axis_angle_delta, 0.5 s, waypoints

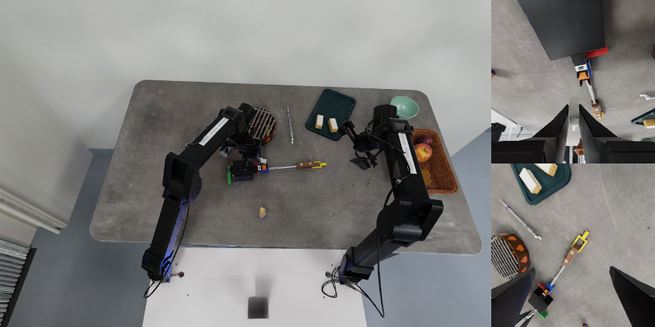R 385 -306 184, 35 25 -90, -70 -57 -43, 87. L 380 -14 111, -11 -48 -87, 98 -19 -2, 9. Camera -126 47 979, 49 -1 -87, 1 -100 2

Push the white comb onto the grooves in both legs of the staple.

right position: 3.8 11.3 -3.5; rotation: 0.63 0.59 -0.51 18.8; gripper: 8.8
left position: 2.6 11.4 -2.8; rotation: -0.05 -0.11 0.99 11.1; gripper: 0.0
